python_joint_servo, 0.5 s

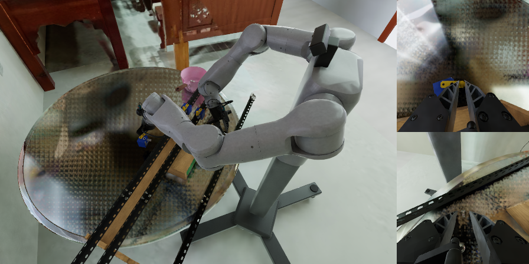R joints -8 -75 -55 -60 38 -43 50, 306 -83 16, -53 31 -79, 50 86 0, 24. L joints 22 -66 -7 -54 -102 43 30, 628 138 108, 47 -7 -88, -13 -99 1, 10. Camera 120 640 940, 26 -56 -78, -91 -42 0
right.servo_j([-0.145, -1.306, -0.964, -1.056, 0.661, -0.758, 0.870])
right.gripper.move(0.024)
left.servo_j([0.390, -1.148, -0.125, -0.941, -1.787, 0.748, 0.526])
left.gripper.move(0.010)

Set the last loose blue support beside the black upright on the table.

left.servo_j([0.233, -0.896, -0.102, -1.408, -1.888, 0.978, 0.471])
left.gripper.move(0.000)
